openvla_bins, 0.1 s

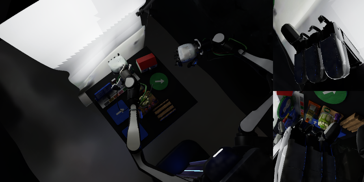R 270 -142 1323, -4 81 59, 100 6 -1, 24, tips 40 96 67, 43 46 72, 23 74 5, 38 72 -9, 49 71 -26. L -67 -121 1339, 46 -16 87, -65 -73 20, 24, tips 34 -98 74, 34 -46 75, 17 -76 7, 31 -76 -4, 42 -79 -24. Camera 1392, 0 -28 -96

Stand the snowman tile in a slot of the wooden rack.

128 128 128 128 128 128 82 128 128 128 128 128 128 128 128 128 128 128 128 128 128 128 128 129 132 128 128 128 79 128 128 128 128 128 128 128 128 128 128 128 128 128 128 128
